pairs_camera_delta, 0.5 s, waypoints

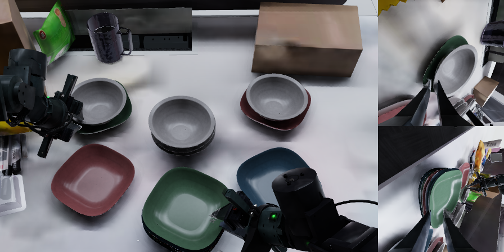R 56 160 676, -67 9 74, -58 -68 -44, 25. L -234 -8 837, 25 15 96, 36 -93 5, 15. Camera 708, -2 -60 -80

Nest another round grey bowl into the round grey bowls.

R: position x=+12 y=-5 z=-17 rotation rx=-0.5 ry=-0.3 rz=-0.2 grip=+15 | L: position x=+0 y=-8 z=-4 rotation rx=+0.6 ry=-0.2 rz=-0.3 grip=-15
